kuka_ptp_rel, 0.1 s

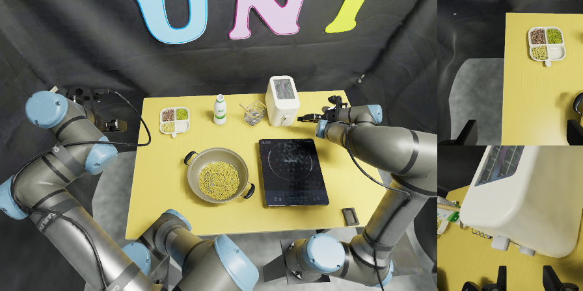R joints -107 -120 -109 -27 144 -19, 603 -399 119, 39 72 -57, 31 -68 -66, 40. L joints -45 -55 -110 -86 72 40, 376 372 414, 47 -1 -88, 2 -100 2, 88. Camera -107 42 1086, 52 -3 -86, -5 -100 0

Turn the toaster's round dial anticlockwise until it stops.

R: PTP_REL {A1 0.35, A2 -0.79, A3 -0.96, A4 3.33, A5 0.44, A6 3.48}
R: GRIP(39.6)
